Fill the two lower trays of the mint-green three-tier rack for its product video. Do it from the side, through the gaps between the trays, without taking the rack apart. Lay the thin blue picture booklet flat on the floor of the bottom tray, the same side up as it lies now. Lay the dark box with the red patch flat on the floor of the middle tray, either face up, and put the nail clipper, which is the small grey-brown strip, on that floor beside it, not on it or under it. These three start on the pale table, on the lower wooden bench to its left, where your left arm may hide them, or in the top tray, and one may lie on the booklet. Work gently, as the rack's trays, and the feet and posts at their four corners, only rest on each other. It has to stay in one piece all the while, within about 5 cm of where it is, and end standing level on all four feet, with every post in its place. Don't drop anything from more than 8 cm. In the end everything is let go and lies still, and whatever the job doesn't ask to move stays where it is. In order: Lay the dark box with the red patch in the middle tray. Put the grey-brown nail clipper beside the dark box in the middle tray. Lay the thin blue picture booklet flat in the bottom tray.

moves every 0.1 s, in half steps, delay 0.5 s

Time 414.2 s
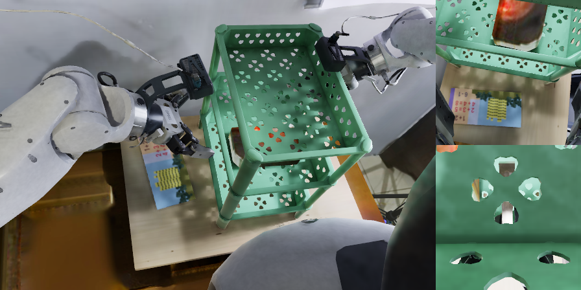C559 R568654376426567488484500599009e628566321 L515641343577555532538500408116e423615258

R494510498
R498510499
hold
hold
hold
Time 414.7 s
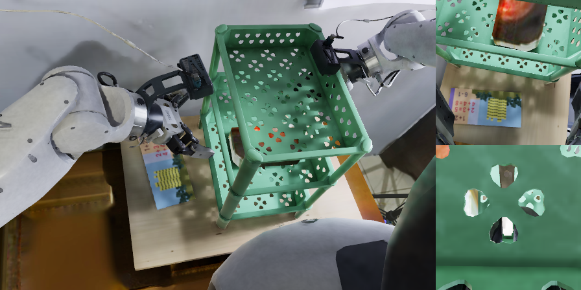C559 R566655376425565487483500599009e625567322 L515641343577555532538500408116e423615258

hold
R500500500500500500527
R500500500500500500527
R500500500500500500521
R500500500500500500505
hold
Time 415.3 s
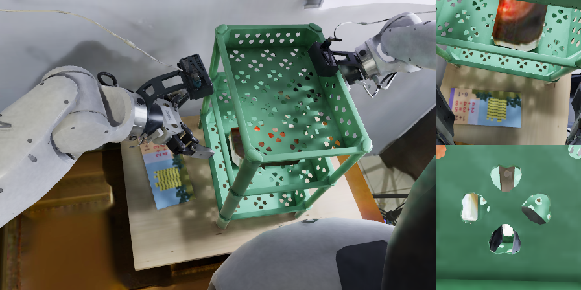C559 R565657376425565487482500598009e623567323 L515641343577555532538500408116e423615258

hold
hold
R510490503501502498500
R519480506500504494500
R539472508501508496500
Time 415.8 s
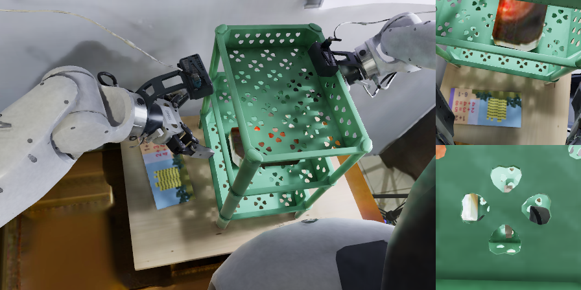C559 R565657376425565487482500598034e623567323 L515641343577555532538500408116e423615258

R556472508502510501500
R569474508499514504500
R565474507498516508500e529488479
R547480504500512506500e515488486
R556462502500516508500
R567436499500522515500
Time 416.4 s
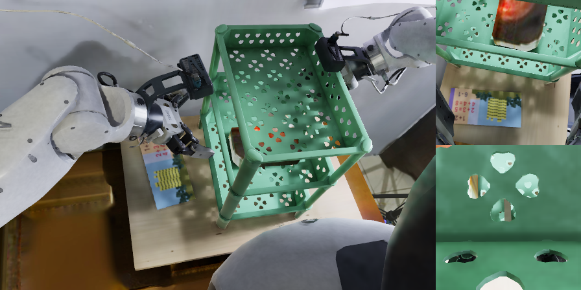C559 R570653377426567489485500599034e625565321 L515641343577555532538500408116e423615258

R550450500501516511500
R517480499501506504500
R499496498
hold
hold
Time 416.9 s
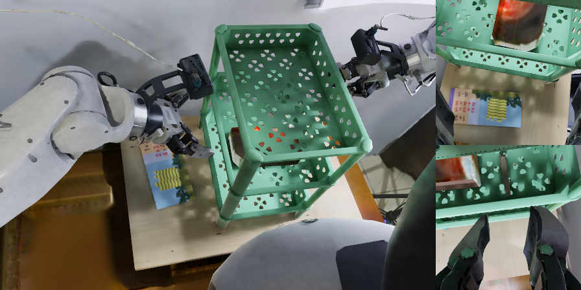C559 R585646378422562498498500600034e632562316 L515641343577555532538500408116e423615258

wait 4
L492522506490486505500
L486546511483474509500
L487558509478470510500
L487558509478472510500
L485558508478472512500
L485558510478470512500
